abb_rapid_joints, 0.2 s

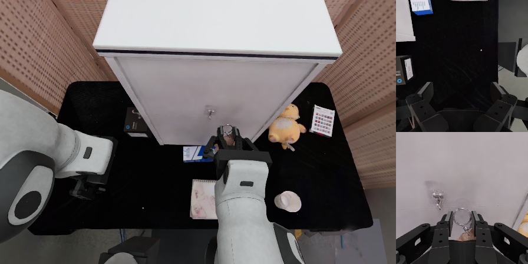R joints -19 -45 48 -172 -4 198 -3, 439 -71 362, 89 5 -44, 4 -100 -4, 28. L joints 0 -40 1 -154 0 112 45, 322 250 303, -4 -2 -100, -100 0 4, 85. Camera 263 -3 797, 37 2 -93, 8 -100 1
T_ROB_R: MoveAbsJ [-19.0,-45.0,48.4,-171.8,-4.1,197.8,-2.9], vmax, fine, tool0;
T_ROB_R: g_MoveTo 27.9;
T_ROB_L: MoveAbsJ [0.0,-39.6,0.8,-154.2,-0.3,112.2,45.4], vmax, fine, tool0;
T_ROB_L: g_MoveTo 85.0;

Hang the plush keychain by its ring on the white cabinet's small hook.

T_ROB_R: MoveAbsJ [-21.7,-45.6,54.3,-169.0,-2.4,196.0,-0.1], vmax, fine, tool0;
T_ROB_R: g_MoveTo 0.4;
